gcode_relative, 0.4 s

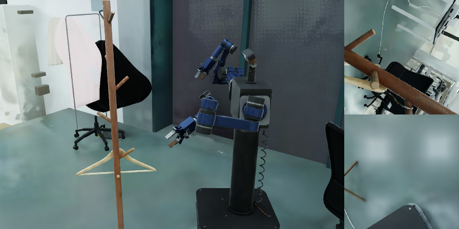R 248 -502 1165, 57 1 -82, -51 -78 -36, 75. L 454 374 1035, 76 46 -46, 17 54 83, 75. Base. Camera 405 1993 1783, 1 -94 -34, -100 -2 0

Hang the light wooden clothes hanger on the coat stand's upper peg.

T2 G91 G1 X48.9 Y-63.0 Z-55.9 A-33.3 B-7.1 C12.7 S75.4
M100 (base) 0.0 0.0 -0.1
